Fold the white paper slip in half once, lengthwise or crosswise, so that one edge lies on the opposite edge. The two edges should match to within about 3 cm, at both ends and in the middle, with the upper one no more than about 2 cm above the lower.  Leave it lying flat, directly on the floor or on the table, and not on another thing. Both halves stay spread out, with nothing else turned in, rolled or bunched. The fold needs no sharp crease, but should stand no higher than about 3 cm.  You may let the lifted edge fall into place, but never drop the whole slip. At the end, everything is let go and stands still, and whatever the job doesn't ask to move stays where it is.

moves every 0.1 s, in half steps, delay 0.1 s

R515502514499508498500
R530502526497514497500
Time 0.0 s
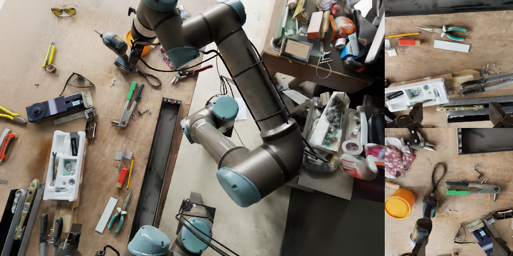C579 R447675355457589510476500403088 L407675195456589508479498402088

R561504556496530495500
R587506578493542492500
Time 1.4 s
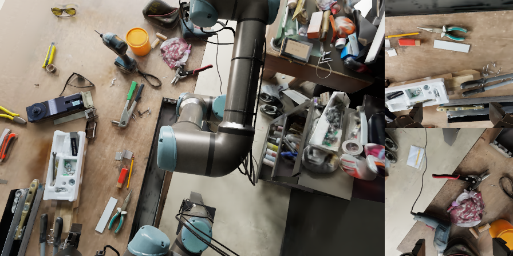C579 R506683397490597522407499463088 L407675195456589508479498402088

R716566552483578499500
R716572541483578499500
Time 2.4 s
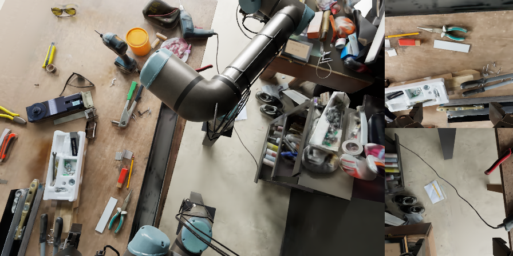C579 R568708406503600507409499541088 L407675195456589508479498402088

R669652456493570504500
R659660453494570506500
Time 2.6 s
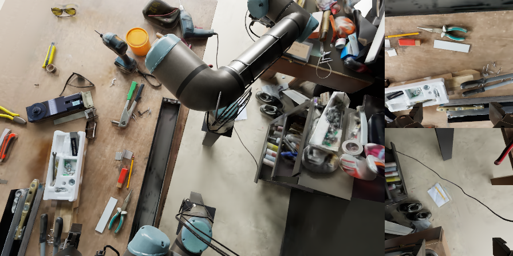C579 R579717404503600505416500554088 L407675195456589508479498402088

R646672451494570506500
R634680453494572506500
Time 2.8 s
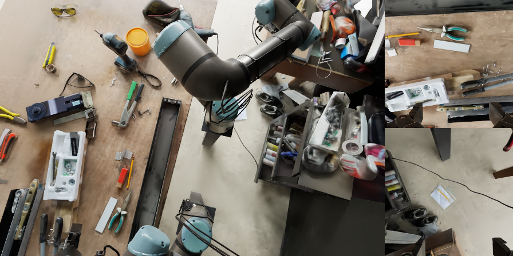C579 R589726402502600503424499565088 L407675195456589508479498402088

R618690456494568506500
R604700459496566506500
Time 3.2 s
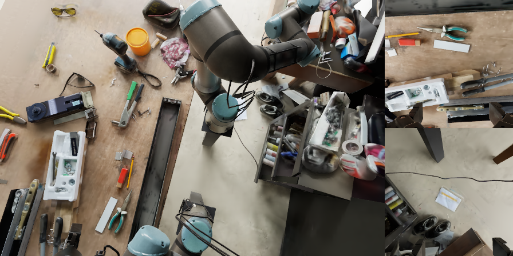C579 R604748397500600501446499584088 L407675195456589508479498402088

R559706474497554505500
R547698478497548505500
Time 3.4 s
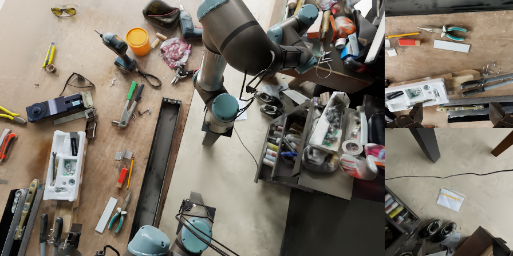C579 R609761395499600500457500590088 L407675195456589508479498402088

R534666482497540505500
R525638487499532503500
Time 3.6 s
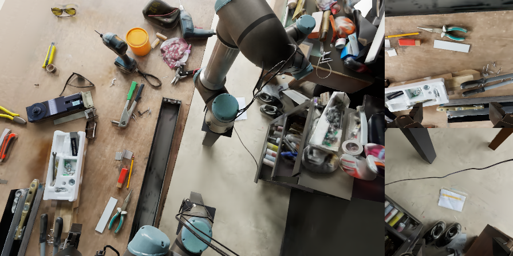C579 R613773394498600499466500594088 L407675195456589508479498402088

R516594490499522503500
R509558495501514502500
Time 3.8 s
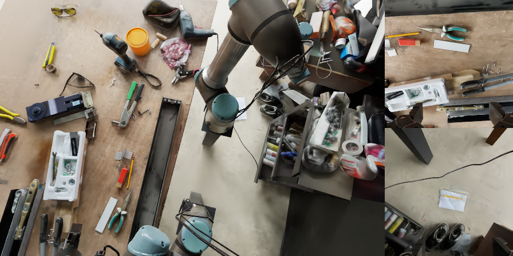C579 R614782393497600499473500596088 L407675195456589508479498402088

R503532497500508500500
R501516497
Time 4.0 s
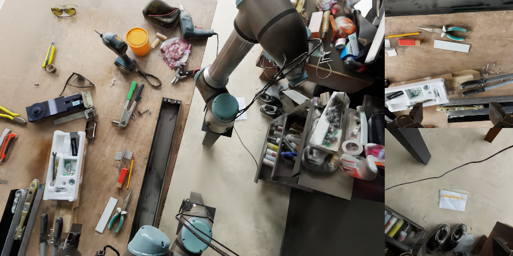C579 R615786392497600499476500597088 L407675195456589508479498402088

R499508498
R499504498
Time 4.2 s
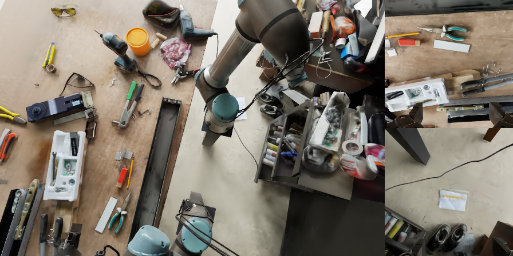C579 R615787392497600499477500597088 L407675195456589508479498402088

hold
hold
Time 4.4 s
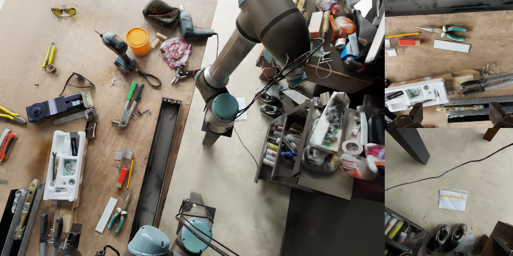C579 R615787392497600499478500598088 L407675195456589508479498402088

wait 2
R502518499
R502538499
R504580499499502503500
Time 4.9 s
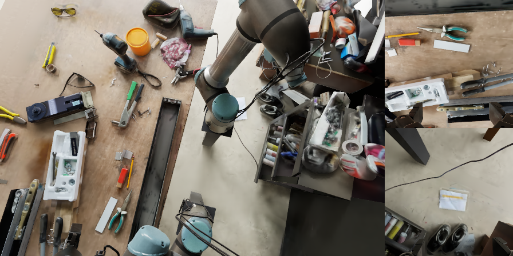C579 R615788392497600499478500598088 L407675195456589508479498402088

R505618496
R506658494499504504500
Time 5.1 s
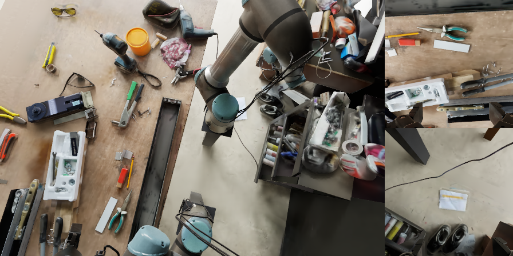C579 R615792392497600499478500598088 L407675195456589508479498402088

R508688493499504504500
R508708491499504504500
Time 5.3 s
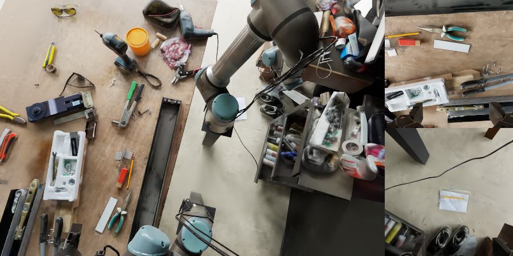C579 R616801392496600499479500598088 L407675195456589508479498402088

R510720492499506504500
R508726493499506504500
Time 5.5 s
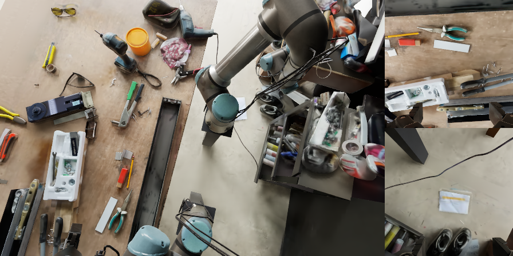C579 R616813391495600499480500598088 L407675195456589508479498402088

R508730491501506504500
R508730491501506504500
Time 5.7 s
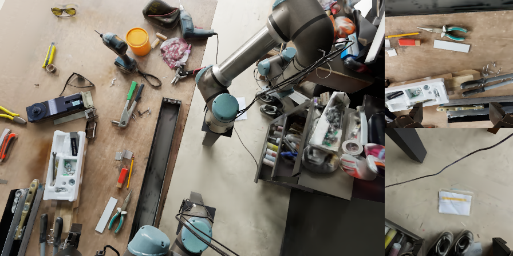C579 R617826391494600498481500598088 L407675195456589508479498402088

R508732491501504504500
R508732491499504504500
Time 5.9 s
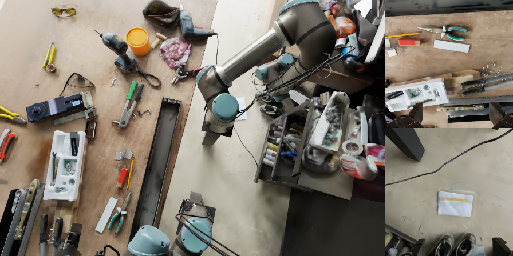C579 R618840390493600499482500598088 L407675195456589508479498402088

R508732491499504504500
R508732491499504504500
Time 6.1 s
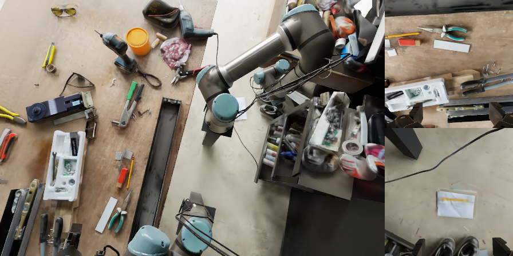C579 R618854389492600499483500599088 L407675195456589508479498402088

R508732491499506504500
R508732491499506504500
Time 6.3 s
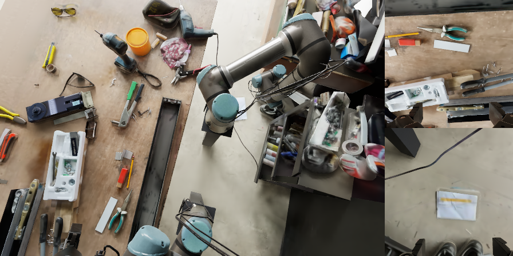C579 R619868389491600498484500599088 L407675195456589508479498402088

R508732491499506504500
R508732491499506504500
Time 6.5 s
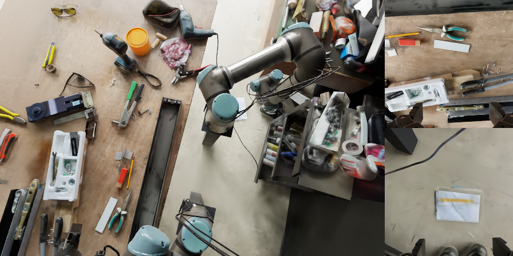C579 R619882388490600498485500599088 L407675195456589508479498402088

R508732491501506504500
R508732491501504504500
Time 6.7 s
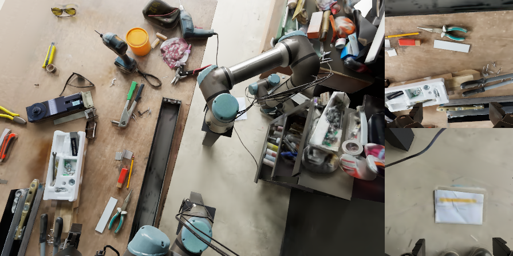C579 R620896388489599498486500599088 L407675195456589508479498402088

R508732491501504504500
R508732491499504504500
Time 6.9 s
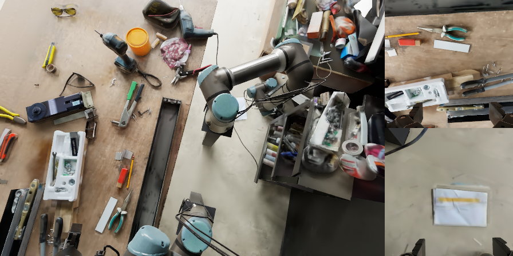C579 R621910387489599499488500599088 L407675195456589508479498402088

R508732491499504504500
R506718492499504504500
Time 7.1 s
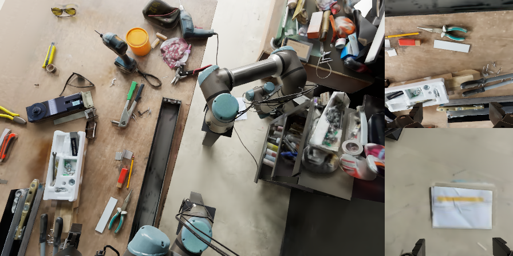C579 R621924387488599499488500599088 L407675195456589508479498402088

R506706492499506504500
R504670494
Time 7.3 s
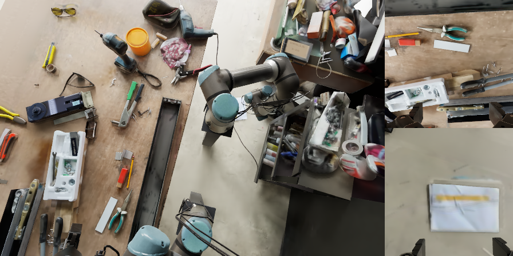C579 R622937386487599498489500599088 L407675195456589508479498402088

R503640495
R501594497
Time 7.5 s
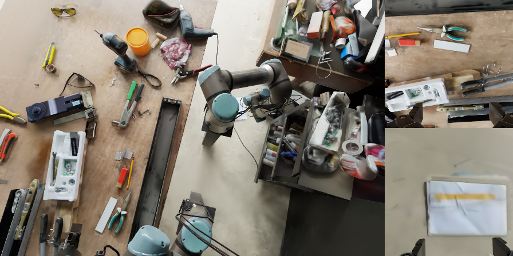C579 R622948386486599498490500600088 L407675195456589508479498402088

R502558499
R502530499
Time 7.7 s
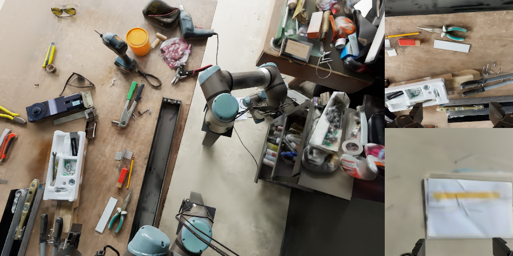C579 R622955385486599498491500600088 L407675195456589508479498402088

R501514502
R501506502
